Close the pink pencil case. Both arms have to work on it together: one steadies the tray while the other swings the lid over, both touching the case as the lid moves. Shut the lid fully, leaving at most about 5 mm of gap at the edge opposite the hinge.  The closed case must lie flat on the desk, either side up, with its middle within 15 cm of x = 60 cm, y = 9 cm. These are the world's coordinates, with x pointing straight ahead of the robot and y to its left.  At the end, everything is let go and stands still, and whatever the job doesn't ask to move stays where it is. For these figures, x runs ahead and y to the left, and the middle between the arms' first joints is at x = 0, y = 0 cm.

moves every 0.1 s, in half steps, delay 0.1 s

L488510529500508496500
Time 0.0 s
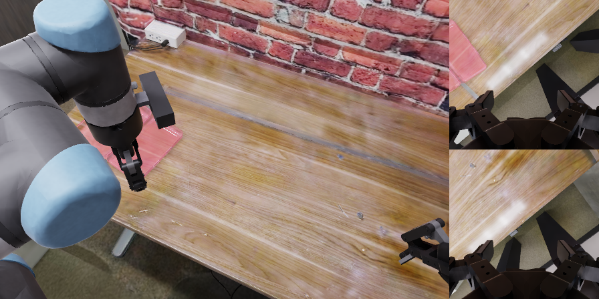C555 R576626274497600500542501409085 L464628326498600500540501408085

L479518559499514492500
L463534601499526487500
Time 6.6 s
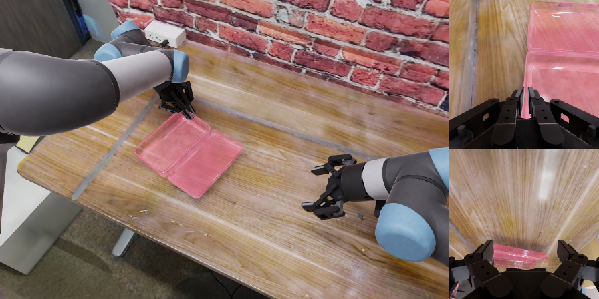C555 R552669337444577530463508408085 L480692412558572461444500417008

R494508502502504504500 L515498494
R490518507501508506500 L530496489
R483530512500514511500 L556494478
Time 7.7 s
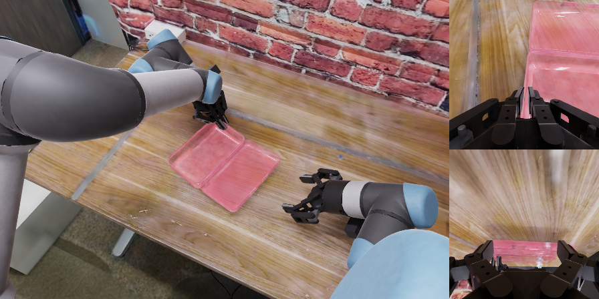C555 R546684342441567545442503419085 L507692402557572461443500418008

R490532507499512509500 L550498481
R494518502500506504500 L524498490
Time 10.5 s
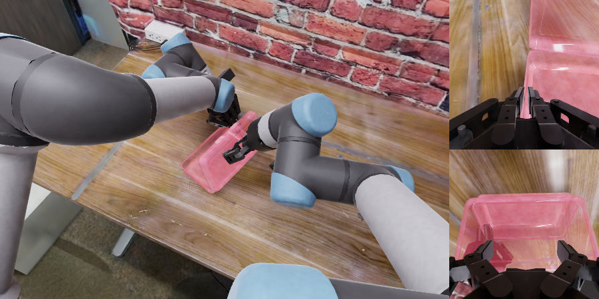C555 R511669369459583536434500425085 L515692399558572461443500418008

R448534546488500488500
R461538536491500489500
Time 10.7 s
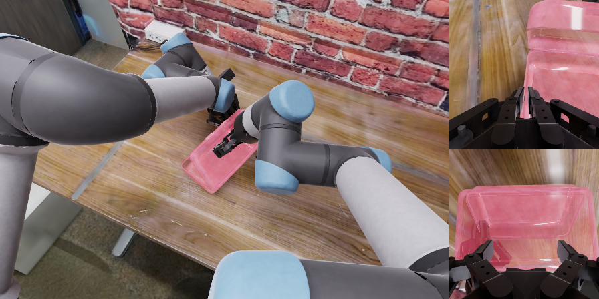C555 R505672373462587533434500425085 L515692399558572461443500418008

R469534529492500491500
R481526517495500493500 L493492505500500500540
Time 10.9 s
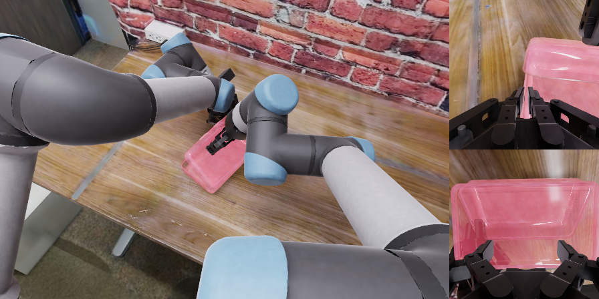C555 R502675377465589531434500425085 L515692399558572461443500418008

R488518512 L486484513500500500540
R492514508498500496500 L472466525500500500540
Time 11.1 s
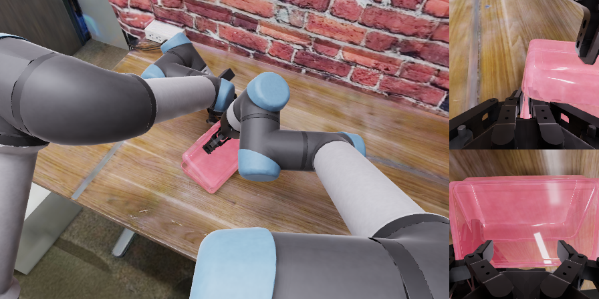C555 R500677378467590529434500425085 L514692399557572460443500418014

R492512508 L461454536502500499540
R489518509496500495500 L449454548502498499540
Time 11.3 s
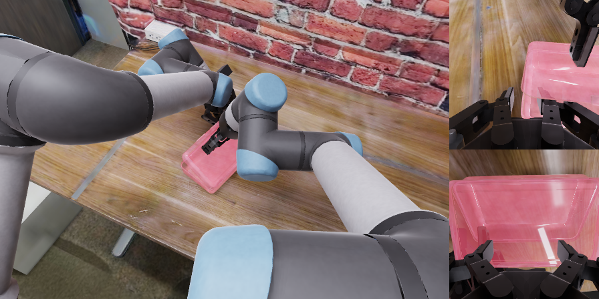C555 R500678378467590529434500425085 L512689401557571460443499418039

R486522513 L441462556502498499539
R485530515 L439468556500500500526
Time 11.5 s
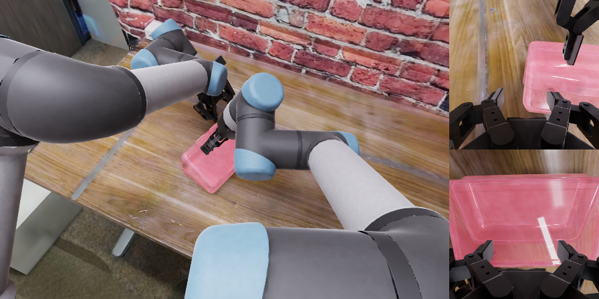C555 R499680379468591528434500425085 L507685405558571461444500417065

R485534515 L442470553500500500513
R488532512 L458478540
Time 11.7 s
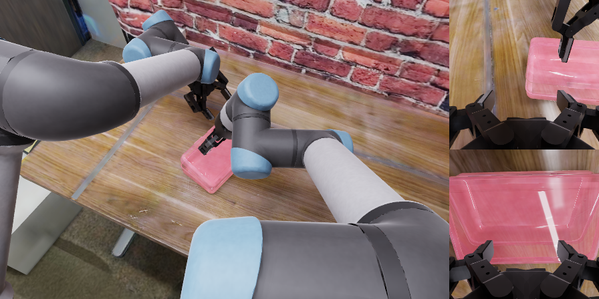C555 R498682380469591527434499425085 L502682410558571461444500417084

R489526511 L469484529
R494518507 L485496515
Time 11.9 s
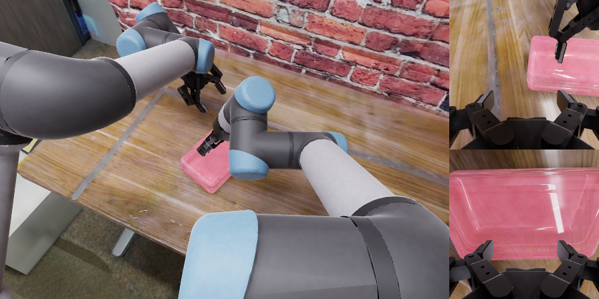C555 R497685381469591527434499425085 L499679413558571461444500417085

R496514506 L491500508
R499508503 L495506504
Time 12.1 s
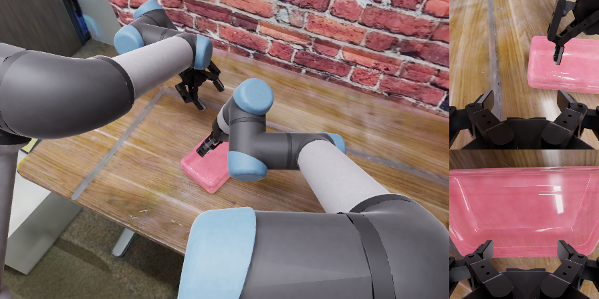C555 R496686382469591527434499425085 L497678414558571461444500417085

R499504503 L495504504
R500486500 L497504503
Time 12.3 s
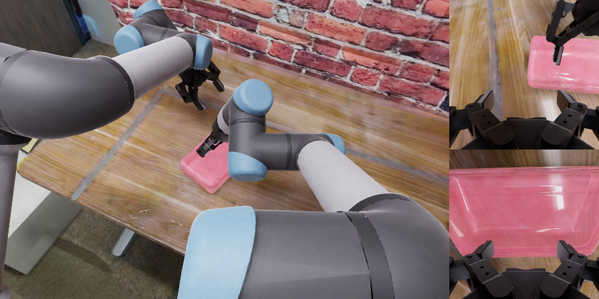C555 R496687382469591527434500425085 L497678414558571461444500417085

R500468500 L497504503
R509434492 L497506503
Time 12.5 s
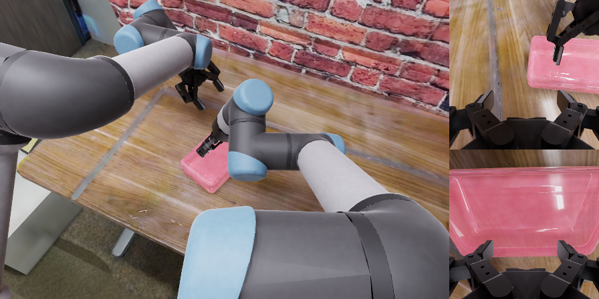C555 R496686382469591527434499425085 L497678414558571461444500417085

R517410488 L497506503
R529398477 L497506503
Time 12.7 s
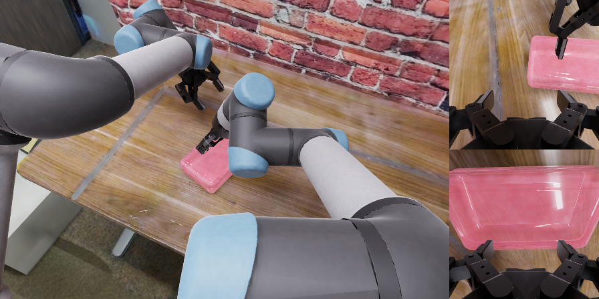C555 R497680381469591527434499425085 L497678414558571461444500417085

R534402472 L497506503
R524436481 L497506503
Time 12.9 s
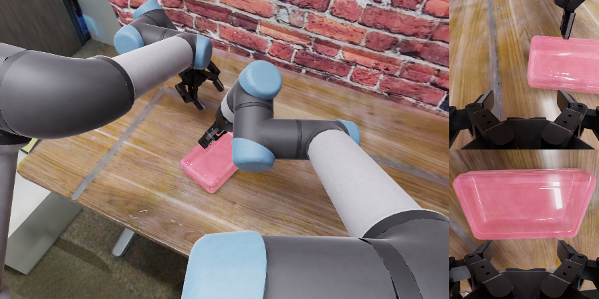C555 R499672379469591527434499425085 L497678414558571461444500417085

R510468493 L499504503
R501494502
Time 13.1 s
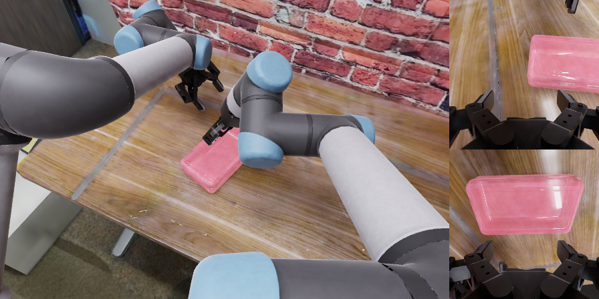C555 R502666377469591527434499425085 L497679414558571461444500417085

R501496502
hold
R500496500
R500496500
hold
R499496503
R499496503
hold
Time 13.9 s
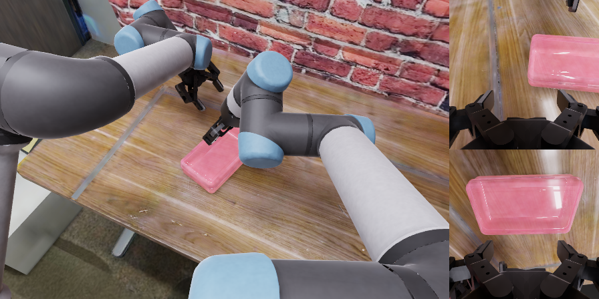C555 R502666377469591527434500425085 L497679414558571461444500417085

hold
hold
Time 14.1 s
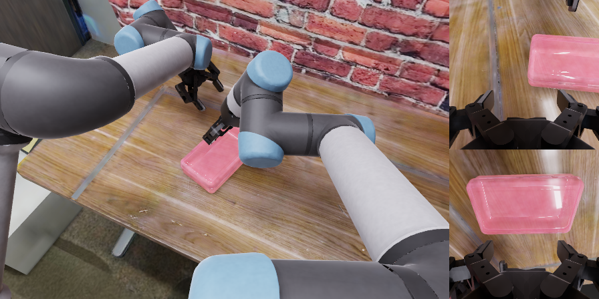C555 R502666377469591527434500425085 L497679414558571461444500417085

hold
hold
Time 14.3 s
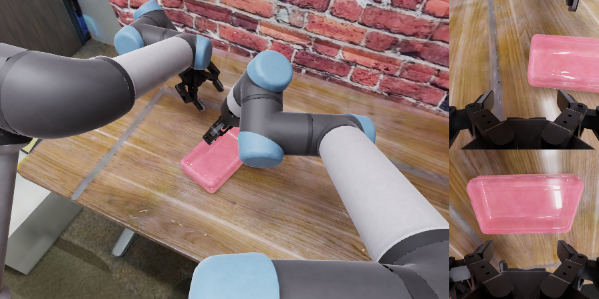C555 R502666377469591527434500425085 L497679414558571461444500417085

hold
hold
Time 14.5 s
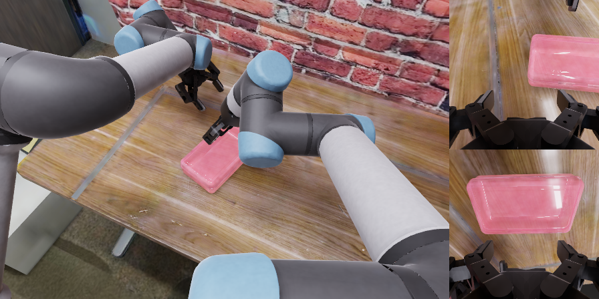C555 R502666377469591527434500425085 L497679414558571461444500417085

hold
hold
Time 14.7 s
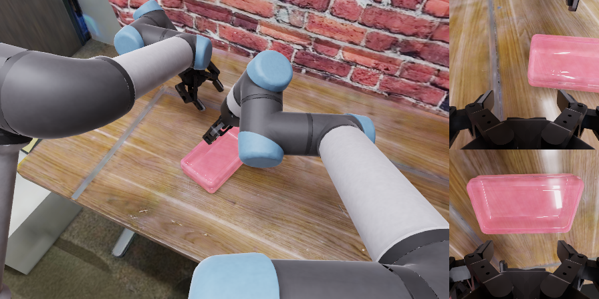C555 R502666377469591527434500425085 L497679414558571461444500417085

hold
hold
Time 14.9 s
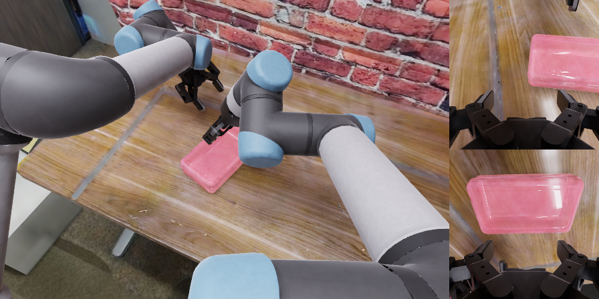C555 R502666377469591527434500425085 L497679414558571461444500417085

hold
hold
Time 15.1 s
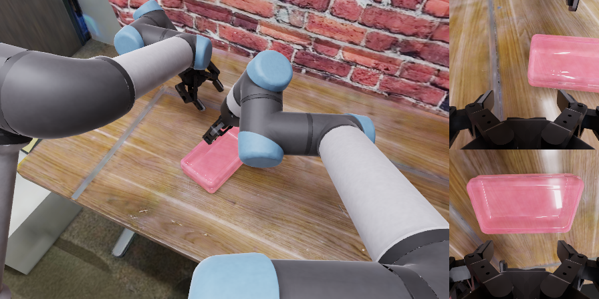C555 R501666377469591527434500425085 L497679414558571461444500417085

done
